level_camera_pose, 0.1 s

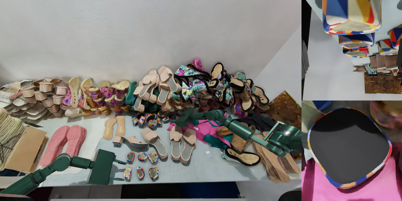R 181 803 496, -51 75 42, 67 5 74, 76. L -154 770 135, 81 59 -6, 6 2 100, 72. Base. Camera 836, 0 77 64, 100 0 0
R545701374449575542567505574076 L461693284581559494506502600072 B500500500

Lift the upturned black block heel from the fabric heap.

R545701374449575542567505574070 L461693284581559494506502600071
